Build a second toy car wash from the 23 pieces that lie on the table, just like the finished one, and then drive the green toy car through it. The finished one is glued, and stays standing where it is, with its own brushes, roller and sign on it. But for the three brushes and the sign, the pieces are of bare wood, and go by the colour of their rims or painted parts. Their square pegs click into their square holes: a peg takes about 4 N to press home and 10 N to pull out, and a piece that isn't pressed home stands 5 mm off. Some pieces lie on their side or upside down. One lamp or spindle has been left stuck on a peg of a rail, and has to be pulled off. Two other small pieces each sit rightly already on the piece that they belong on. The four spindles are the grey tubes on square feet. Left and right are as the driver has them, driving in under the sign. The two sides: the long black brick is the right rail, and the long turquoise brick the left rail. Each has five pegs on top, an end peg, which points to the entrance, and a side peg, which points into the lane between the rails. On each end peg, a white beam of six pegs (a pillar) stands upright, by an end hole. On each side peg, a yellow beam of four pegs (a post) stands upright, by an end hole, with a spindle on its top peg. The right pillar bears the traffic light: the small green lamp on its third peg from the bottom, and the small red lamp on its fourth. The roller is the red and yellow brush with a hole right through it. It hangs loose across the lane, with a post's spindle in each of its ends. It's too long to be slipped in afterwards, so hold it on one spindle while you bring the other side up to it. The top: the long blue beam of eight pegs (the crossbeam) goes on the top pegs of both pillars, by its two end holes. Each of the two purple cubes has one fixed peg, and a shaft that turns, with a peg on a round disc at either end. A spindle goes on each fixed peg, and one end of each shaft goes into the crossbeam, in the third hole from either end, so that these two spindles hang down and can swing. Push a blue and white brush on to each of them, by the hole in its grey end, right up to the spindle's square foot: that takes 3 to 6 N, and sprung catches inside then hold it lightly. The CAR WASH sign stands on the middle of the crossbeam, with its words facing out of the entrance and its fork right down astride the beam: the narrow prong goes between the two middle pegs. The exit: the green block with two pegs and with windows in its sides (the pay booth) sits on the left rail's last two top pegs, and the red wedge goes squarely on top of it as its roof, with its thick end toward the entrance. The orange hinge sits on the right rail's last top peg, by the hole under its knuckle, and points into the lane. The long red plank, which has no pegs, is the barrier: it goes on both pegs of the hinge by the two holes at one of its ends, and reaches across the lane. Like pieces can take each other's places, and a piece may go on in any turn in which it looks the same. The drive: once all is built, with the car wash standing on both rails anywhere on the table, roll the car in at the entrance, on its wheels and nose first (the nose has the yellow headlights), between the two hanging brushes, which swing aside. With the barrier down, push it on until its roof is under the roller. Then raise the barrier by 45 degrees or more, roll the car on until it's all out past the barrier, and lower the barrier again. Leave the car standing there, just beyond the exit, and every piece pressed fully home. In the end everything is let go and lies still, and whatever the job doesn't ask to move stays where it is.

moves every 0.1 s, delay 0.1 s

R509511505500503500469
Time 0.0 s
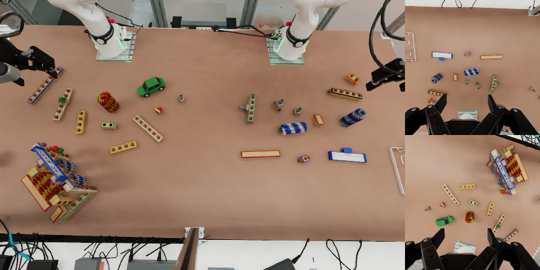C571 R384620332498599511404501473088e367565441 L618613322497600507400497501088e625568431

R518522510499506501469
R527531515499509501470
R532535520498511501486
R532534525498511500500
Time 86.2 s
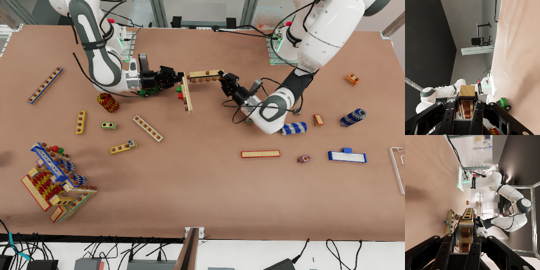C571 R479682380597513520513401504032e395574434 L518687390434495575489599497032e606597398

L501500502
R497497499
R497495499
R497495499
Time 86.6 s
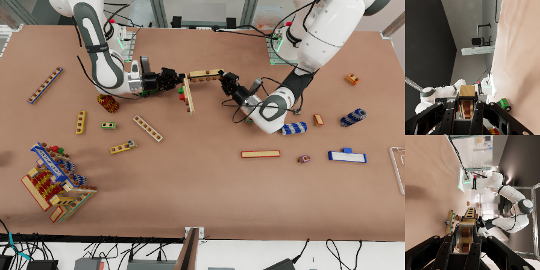C571 R479683380597513520512401504032e397575433 L518687390434495575489599497032e606596398

R498496500
R499496501
R499497502
R500497503
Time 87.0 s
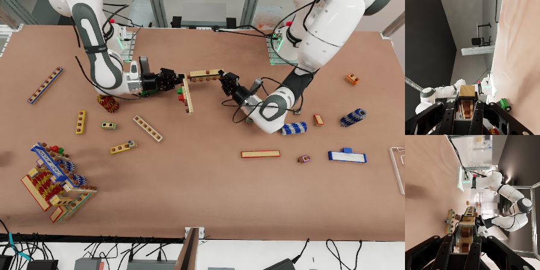C571 R479683380597512520512401504032e397575433 L518687390434495575489599497032e606596398

R500497503
R499497502
R499497502
R498498501
R498499502
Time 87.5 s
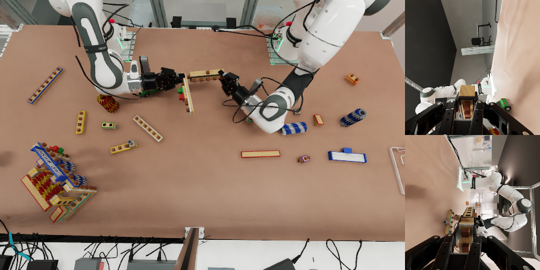C571 R479682380597512520511401504032e396575433 L518687390434495575489599497032e606596398

R498501502
R498502502
R498502501
hold
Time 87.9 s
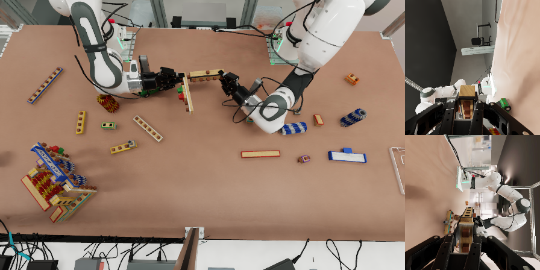C571 R479682380597512520511401503032e396575433 L518687390434495575489599497032e606596398

hold
hold
hold
hold
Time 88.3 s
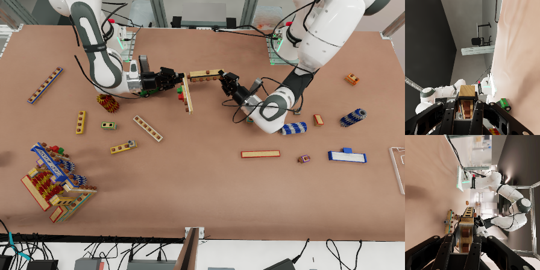C571 R478682380597512520512401504032e396575433 L518687390434495575489599497032e606596398

R501501503
R502502505500500500490
R502502505
R502501504
R503500502
R503500501
R503500501
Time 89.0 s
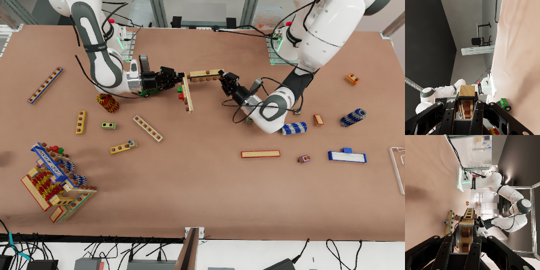C571 R479682381597512520512401504032e396575434 L518687390434495575489599497032e606596398

R503501501
R503501500
R503501500
R503500499
R503500499
R503500499
R503501499
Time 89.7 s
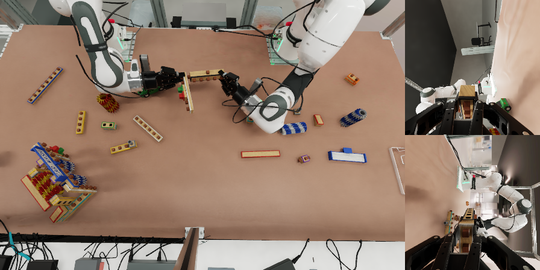C571 R479682381597512520512401503032e396575434 L518687390434495575489599497032e606596398

R503501500
R502501500
R501501499
R501501499
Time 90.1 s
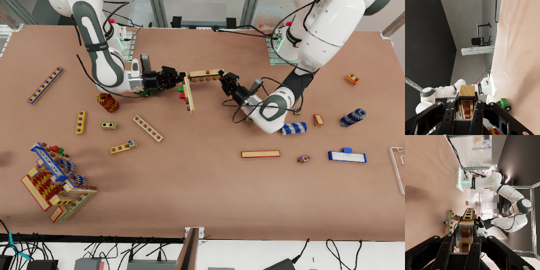C571 R480682381597512519511401503032e396575434 L518687390434495575489599497032e606596398

R501501498
R501501498
R501502499
R502502499
R502502499
R502502499
R502502499
R502502499
R502502499
R503502498
R503503498
R502503499
R502502499
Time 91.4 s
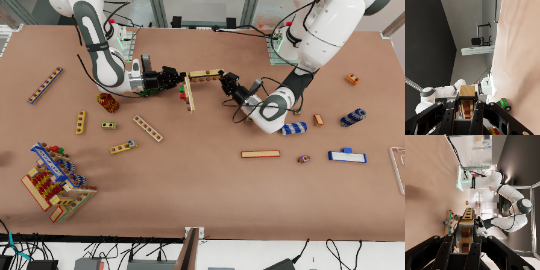C571 R481682381597512519511401504032e396575434 L518687390434495575489599497032e606596398

R502502500
R502501499
R502501499
R502501499
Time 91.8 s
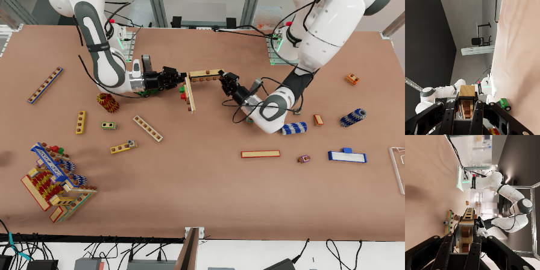C571 R481683381597512519512401504032e397575434 L518687390434495575489599496032e606596398

hold
R502500500
R503500500
R503500500
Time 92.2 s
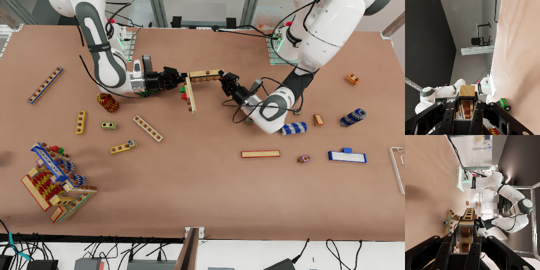C571 R482683381597512520512401504032e397575434 L518687390434495575489599496032e606596398

R504500501
R503500501
R503500501
R503500501
R503500501
R503500501
R502500501
R502499501
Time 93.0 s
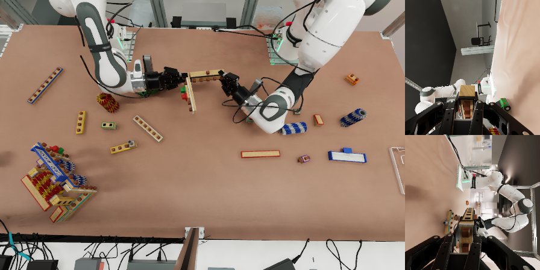C571 R482683381597512519512401504032e398576434 L518687390434495575489599496032e606596398

R502499500
hold
R505499502 L497498499
R507499504 L494498498
R510499505500499499490 L491497497500499501490
R511499506 L489497495
R513500507500498499490 L485496494
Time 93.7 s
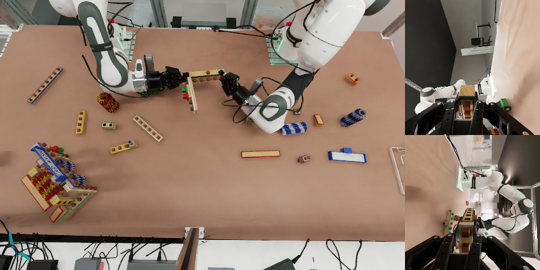C571 R483683382597512519512401503032e398576434 L518687390434495575489599496032e606596398

R517499509500497499490 L482495493500497501490
R516499509500497499490 L482495493
R516499509500497499490 L482495493
R516499509500497499490 L482495493
R516499509500497499490 L482495493
R516499509500497499490 L481495493
R516499509500497499490 L481495493
R516499509500497499490 L481495493
R516499509500497499490 L481495493
R511500507 L486496495500498501490
R508500504500499499490 L490497496
R505500503 L493498497500499500490
R505500503 L493498498
R502500501 L496498499
R500500499500500499490 L498499500500500500490
R497501498 L501500501
R494501496500501500490 L504500502501501500490
R494501496 L505501502
R494501496 L504501502
R494501496 L504501502
R494501496 L504501502
R494501496 L504500502
R494501496 L504500502
R494501496 L504500502
R494501496 L504500502
R494500496 L504500502
R495500497 L503500501
R497500498 L501499500
R499500499 L499499500
R500500500 L498498499
L498498499
L498498499
R500500500500500500526 L498498499
R500500500500500500526 L498498499
